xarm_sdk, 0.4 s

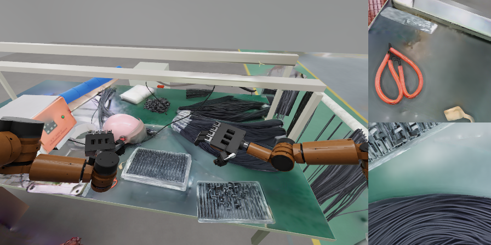R 628 -145 154, 14 4 -99, -93 -34 -15, 111, tips -94 -59 160, -148 -175 145, -124 -197 143, -38 -91 42, -19 -109 35. L 696 413 93, 10 8 -99, 52 85 12, 24, tips -95 80 143, -91 107 142, -62 117 141, -37 90 43, -18 109 35. Base. Head 0 39. Camera 95 -1 787, 78 0 -63, 0 -100 0
right.set_servo_cartesian([628.3, -145.3, 154.4, -171.5, -0.8, -69.9])
right.set_gripper_position(627)
right.move_thumb(-94.3, -58.8, 160.4)
right.move_index(-147.6, -174.8, 145.3)
right.move_middle(-124.0, -197.1, 143.1)
right.move_ring(-37.5, -90.6, 41.8)
right.move_little(-18.7, -109.0, 35.0)
left.set_servo_cartesian([695.7, 412.5, 93.3, 173.1, 2.4, 148.4])
left.set_gripper_position(138)
left.move_thumb(-94.7, 79.8, 143.0)
left.move_index(-91.1, 106.7, 142.0)
left.move_middle(-61.9, 117.2, 141.1)
left.move_ring(-36.6, 90.3, 43.3)
left.move_little(-18.4, 109.2, 34.7)
base.move(0.0, 0.0, 0.0)
head.move(0.0, 39.3)

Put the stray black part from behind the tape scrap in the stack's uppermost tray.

right.set_servo_cartesian([628.2, -145.3, 154.6, -171.4, -0.8, -69.9])
right.set_gripper_position(623)
right.move_thumb(-94.3, -58.7, 160.4)
right.move_index(-147.3, -174.4, 145.5)
right.move_middle(-123.6, -196.6, 143.3)
right.move_ring(-37.6, -90.6, 41.8)
left.set_servo_cartesian([690.0, 393.9, 92.9, 173.1, 2.4, 147.4])
left.set_gripper_position(130)
left.move_thumb(-94.8, 79.3, 143.6)
left.move_index(-91.3, 107.2, 142.7)
left.move_ring(-36.7, 90.5, 43.3)
left.move_little(-18.4, 109.2, 34.9)
